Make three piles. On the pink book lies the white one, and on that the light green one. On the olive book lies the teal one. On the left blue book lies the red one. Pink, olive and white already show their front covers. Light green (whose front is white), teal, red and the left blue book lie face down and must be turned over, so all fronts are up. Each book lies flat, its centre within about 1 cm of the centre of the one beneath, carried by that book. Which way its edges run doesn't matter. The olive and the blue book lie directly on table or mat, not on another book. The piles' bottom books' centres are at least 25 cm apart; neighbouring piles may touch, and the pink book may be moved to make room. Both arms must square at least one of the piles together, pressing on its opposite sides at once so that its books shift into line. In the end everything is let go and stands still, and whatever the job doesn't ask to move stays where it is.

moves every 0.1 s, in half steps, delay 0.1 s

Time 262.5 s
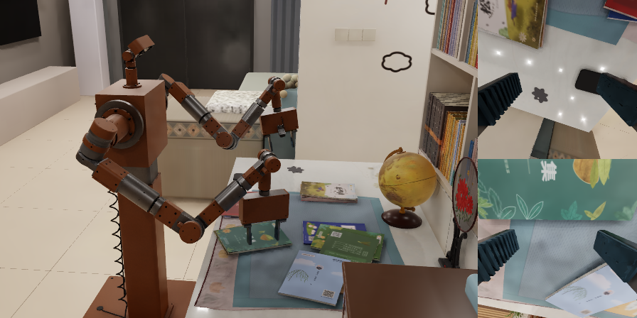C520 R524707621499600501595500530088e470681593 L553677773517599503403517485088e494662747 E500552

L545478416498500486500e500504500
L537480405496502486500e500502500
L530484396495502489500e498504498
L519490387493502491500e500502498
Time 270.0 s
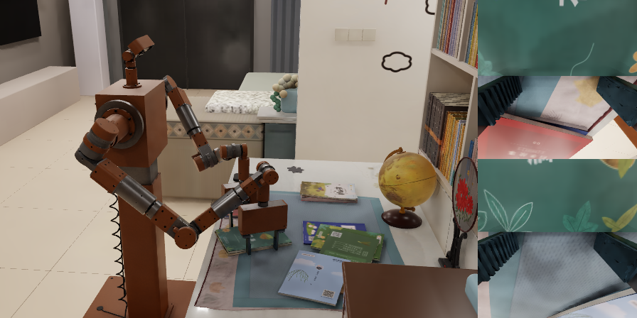C520 R523719624500600500595500530088e465687596 L508719670500600499405500469088e479674737 E500552

R505486489 L497490510
R503476492 L499478506
R503474494 L499472506
R502474496 L499472506
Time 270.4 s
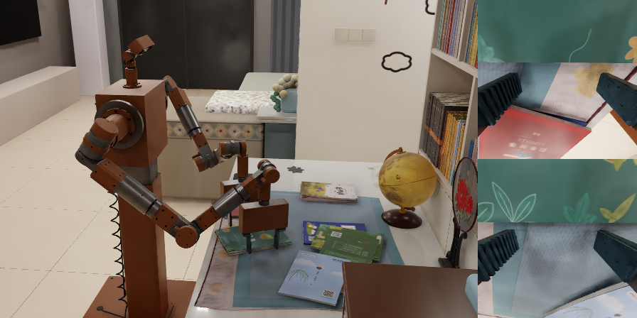C520 R524716622499600500595501530088e466685595 L507716673500600500405500469088e479675738 E500552

R502472496 L498474504
R502484498 L500486502
R504484496 L500484502
R504476496 L498476504
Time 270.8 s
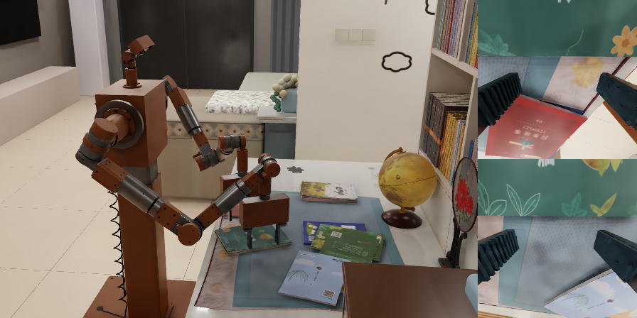C520 R524711621499600500595501530088e468683594 L507712674500600500405500469088e480674737 E500552

R504472496 L498472504
R501472494 L498472504
R503472494e511490509 L498472504
R504484498e506496513 L500484502
